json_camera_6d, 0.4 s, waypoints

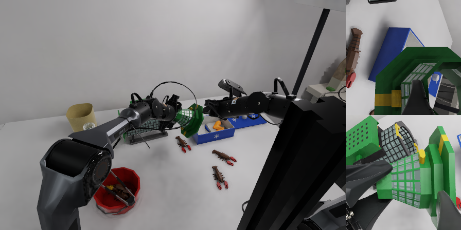R 132 -13 705, -50 9 86, 84 31 45, 26. L 12 -2 752, 40 7 92, 39 -92 -10, 50. Camera 650, 0 -80 -60
{"right": {"position": [0.132, -0.013, 0.705], "rotation": [0.228, -0.945, 0.234, 0.837, 0.313, 0.449], "gripper": 0.026}, "left": {"position": [0.012, -0.002, 0.752], "rotation": [-0.832, -0.394, 0.390, 0.388, -0.916, -0.097], "gripper": 0.050}}

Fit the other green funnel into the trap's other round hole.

{"right": {"position": [0.112, -0.009, 0.745], "rotation": [0.219, -0.949, 0.229, 0.840, 0.302, 0.450], "gripper": 0.026}, "left": {"position": [0.012, -0.002, 0.752], "rotation": [-0.831, -0.395, 0.391, 0.389, -0.916, -0.098], "gripper": 0.043}}
